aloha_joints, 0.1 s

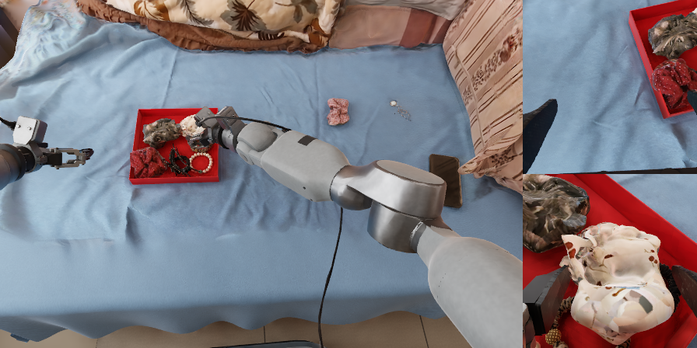R joints -14 90 -51 33 48 -5 -6, 671 157 29, 58 54 -61, 73 -67 10, 83. L joints -38 -11 109 -100 -93 8 -9, 512 412 177, 63 -12 -77, -18 -98 0, 100. Camera 104 29 820, 46 -6 -89, -5 -100 4
[-0.671, -0.192, 1.903, -1.748, -1.619, 0.134, -0.150, 1.00, -0.236, 1.563, -0.886, 0.585, 0.836, -0.093, -0.099, 0.83]

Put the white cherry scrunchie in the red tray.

[-0.671, -0.192, 1.903, -1.748, -1.619, 0.134, -0.150, 1.00, -0.238, 1.490, -0.877, 0.729, 0.847, -0.152, -0.045, 0.83]
